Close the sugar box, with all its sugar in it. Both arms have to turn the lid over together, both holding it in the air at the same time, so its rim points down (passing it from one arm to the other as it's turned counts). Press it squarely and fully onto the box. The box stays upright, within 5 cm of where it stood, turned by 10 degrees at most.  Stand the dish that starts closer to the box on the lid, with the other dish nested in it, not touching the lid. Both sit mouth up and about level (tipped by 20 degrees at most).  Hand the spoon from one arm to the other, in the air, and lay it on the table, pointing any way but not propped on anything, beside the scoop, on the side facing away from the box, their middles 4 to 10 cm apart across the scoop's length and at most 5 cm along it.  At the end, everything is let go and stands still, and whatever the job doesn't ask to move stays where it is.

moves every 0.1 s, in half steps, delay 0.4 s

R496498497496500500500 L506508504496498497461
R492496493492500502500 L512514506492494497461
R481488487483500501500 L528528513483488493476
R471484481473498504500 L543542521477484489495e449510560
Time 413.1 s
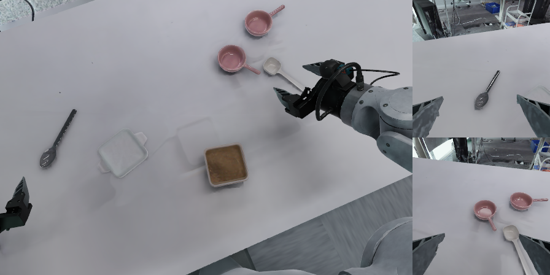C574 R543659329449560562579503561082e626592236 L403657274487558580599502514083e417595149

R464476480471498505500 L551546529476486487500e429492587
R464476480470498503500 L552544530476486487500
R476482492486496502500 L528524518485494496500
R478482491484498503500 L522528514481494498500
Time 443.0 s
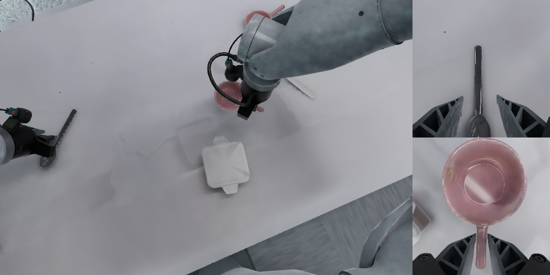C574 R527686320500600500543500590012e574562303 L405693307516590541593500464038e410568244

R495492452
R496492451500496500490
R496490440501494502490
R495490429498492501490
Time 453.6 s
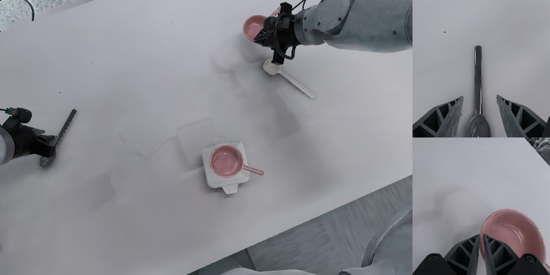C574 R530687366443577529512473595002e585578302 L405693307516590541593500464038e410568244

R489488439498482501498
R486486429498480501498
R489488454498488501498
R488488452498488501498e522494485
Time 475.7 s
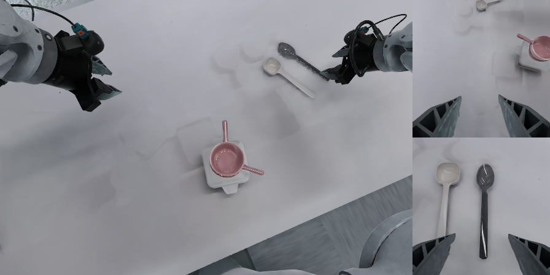C574 R577687355458585533561500579059e611577281 L457640316539590520547500411042e429536241

Re506510490
hold
R501502497
hold
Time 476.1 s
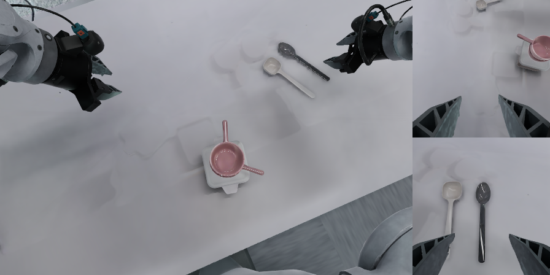C574 R576680356456583534562500579059e616577275 L457640316539590520547500411042e429536241

hold
hold
hold
hold
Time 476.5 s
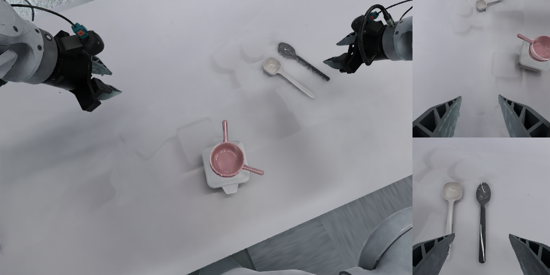C574 R576680356456583534562500579059e616578274 L457640316539590520547500411042e429536241

hold
hold
hold
hold
hold
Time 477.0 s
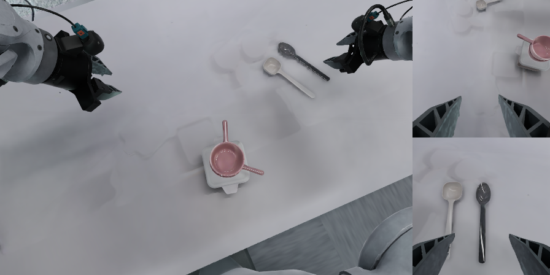C574 R576680356456583534562500579059e616578274 L457640316539590520547500411042e429536241

hold
hold
hold
hold
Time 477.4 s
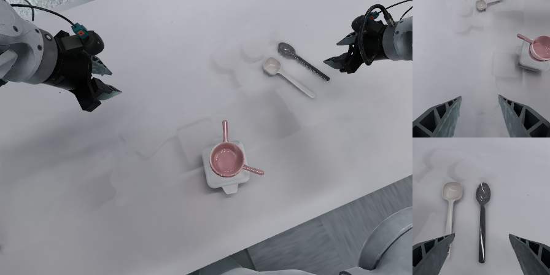C574 R576680356456583534562500579059e616578274 L457640316539590520547500411042e429536241

hold
hold
hold
hold
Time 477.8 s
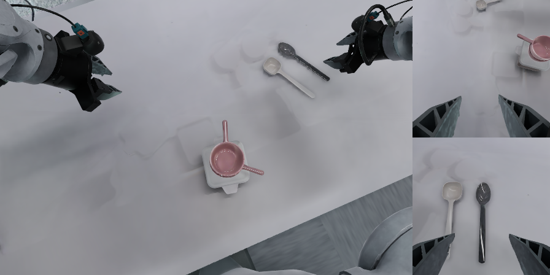C574 R576680356456583534562500579059e616578274 L457640316539590520547500411042e429536241

done
